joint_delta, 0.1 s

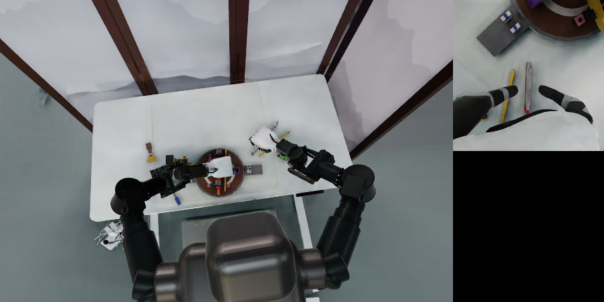R joints 77 -32 -12 77 -89 -2 -4, 482 -129 118, 0 13 -99, 65 75 10, 23, tips -30 131 184, -35 170 191, -34 130 137, -57 133 135, -75 133 133. L joints -77 17 18 -73 118 12 -14, 390 13 68, 1 -2 -100, -8 -100 1, 19, tips 46 131 180, 53 166 189, 48 129 136, 70 130 131, 89 132 128. Camera 40 19 1244, 36 -2 -93, -8 -100 -2

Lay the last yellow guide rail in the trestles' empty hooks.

R490504497477502498505497t500499500 L496505498492499497502504t500500500i500500500r500500500
